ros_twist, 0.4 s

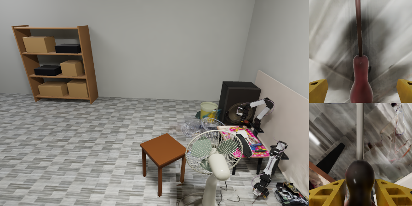R 148 -356 346, 8 -7 -99, -67 -74 0, 30. L 299 541 46, -8 -6 -100, 59 -81 0, 77. Camera 1353 1783 1640, 0 -90 -43, -100 0 0

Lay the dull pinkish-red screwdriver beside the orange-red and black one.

right_twist: {linear: {x: 0.012, y: 0.119, z: 0.081}, angular: {x: -0.08, y: 0.02, z: 0.36}}
right_gripper: {position: 0.000}
left_twist: {linear: {x: -0.003, y: -0.001, z: -0.056}, angular: {x: 0.01, y: -0.01, z: 0.00}}
left_gripper: {position: 0.078}
